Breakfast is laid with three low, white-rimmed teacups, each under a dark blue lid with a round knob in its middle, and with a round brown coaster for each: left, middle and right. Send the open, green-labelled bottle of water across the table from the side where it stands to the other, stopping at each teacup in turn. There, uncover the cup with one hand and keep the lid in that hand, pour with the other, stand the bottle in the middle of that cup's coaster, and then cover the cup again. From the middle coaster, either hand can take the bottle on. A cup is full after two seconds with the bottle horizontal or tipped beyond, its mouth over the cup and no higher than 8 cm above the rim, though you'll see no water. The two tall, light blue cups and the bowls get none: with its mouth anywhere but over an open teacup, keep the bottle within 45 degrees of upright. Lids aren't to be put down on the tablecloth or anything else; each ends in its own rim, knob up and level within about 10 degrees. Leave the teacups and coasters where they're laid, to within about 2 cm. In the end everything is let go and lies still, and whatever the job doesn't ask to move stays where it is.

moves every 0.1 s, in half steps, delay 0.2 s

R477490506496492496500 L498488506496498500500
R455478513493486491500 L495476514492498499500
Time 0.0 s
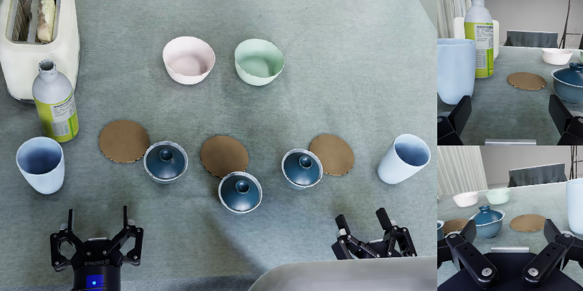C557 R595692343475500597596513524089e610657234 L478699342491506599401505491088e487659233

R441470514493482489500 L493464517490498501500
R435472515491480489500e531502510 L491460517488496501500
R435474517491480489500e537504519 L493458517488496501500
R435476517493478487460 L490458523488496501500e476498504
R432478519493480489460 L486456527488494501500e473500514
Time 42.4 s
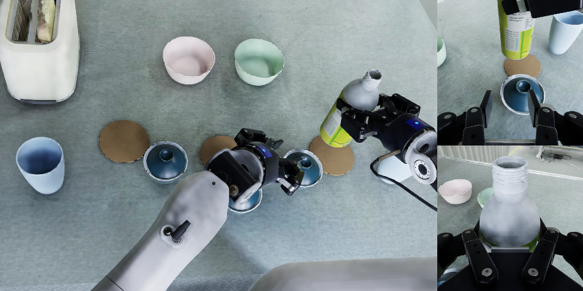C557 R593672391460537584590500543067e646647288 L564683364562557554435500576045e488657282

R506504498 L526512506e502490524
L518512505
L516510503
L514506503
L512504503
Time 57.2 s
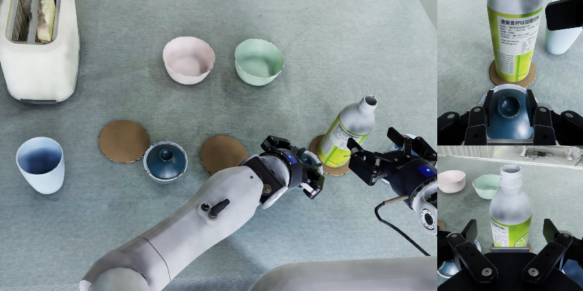C557 R599675372470537588595501533087e646651267 L577694367564557552437500577041e494651294

R508482475 L458456469504500494500
R508484479 L451464462502500494500
R505490486 L468480475
R502498496 L468482475502500498500
L460468467502500494500
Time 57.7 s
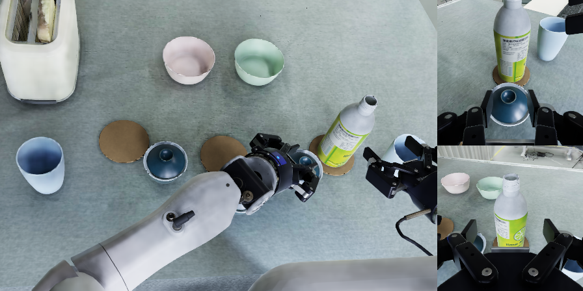C557 R601669364469537588595501533087e652647260 L568681361566553553437500578044e480652290

L449466462502498494500
L464480473
L466480471502500496540
L462470467504500494540
L458474469502498496531
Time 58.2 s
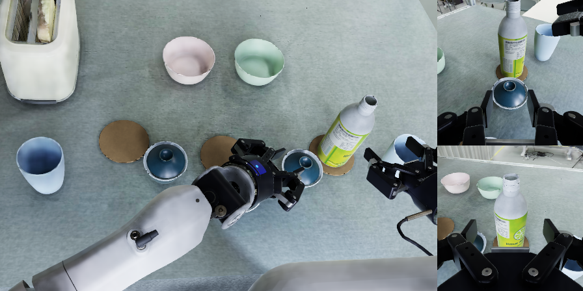C557 R602669364469537588595501533087e652647260 L559673354568549555437500578050e470651284

L468478473502500496512
L479490484
L483492487
L485488485500500498500
L483492487
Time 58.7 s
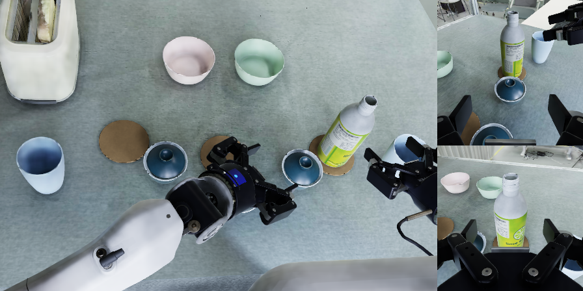C557 R602669364470537588595501532087e652647260 L552667348569545556437500578087e461650278

L487494489500498498500
L489494491
L491496491
L490496493
L492498493500500498500
